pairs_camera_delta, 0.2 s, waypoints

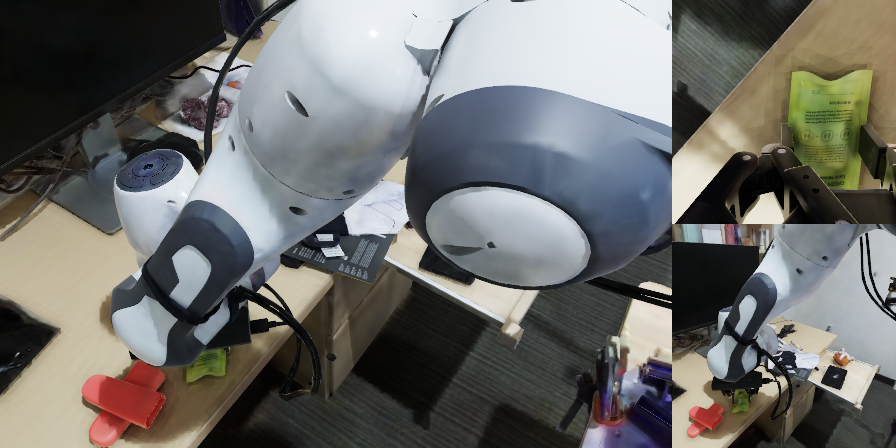R -185 173 846, 0 66 75, -99 12 -10, 51. Camera 763, 0 -67 -75

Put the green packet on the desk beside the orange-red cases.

position x=+1 y=-2 z=-3 rotation rx=+0.0 ry=-0.3 rz=-0.4 grip=+22
